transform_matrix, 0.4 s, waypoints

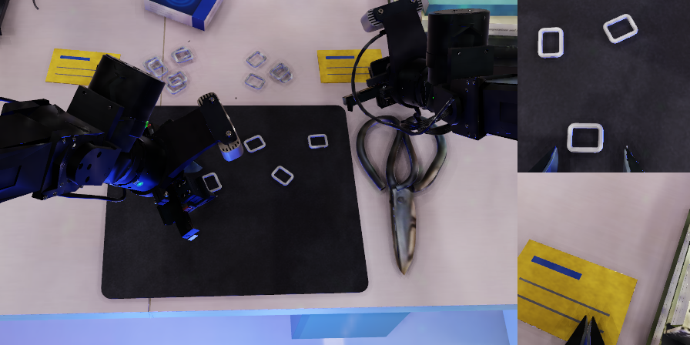R 507 -222 13, 67 28 -69, 38 -93 0, 0. L 341 13 26, 21 -55 -81, -93 -38 2, 39. Camera 4 -7 703, 46 -7 -89, -4 -100 5
right matrix: 0.642 0.378 0.667 0.507 0.260 -0.926 0.275 -0.222 0.721 -0.004 -0.693 0.013; gripper: 0.000
left matrix: 0.316 -0.926 0.205 0.341 -0.744 -0.377 -0.552 0.013 0.588 0.022 -0.808 0.026; gripper: 0.039

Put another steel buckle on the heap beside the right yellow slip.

right matrix: 0.667 0.376 0.643 0.501 0.263 -0.927 0.269 -0.223 0.697 -0.011 -0.717 0.004
left matrix: 0.305 -0.926 0.221 0.343 -0.728 -0.376 -0.573 0.011 0.614 0.014 -0.789 0.031; gripper: 0.040
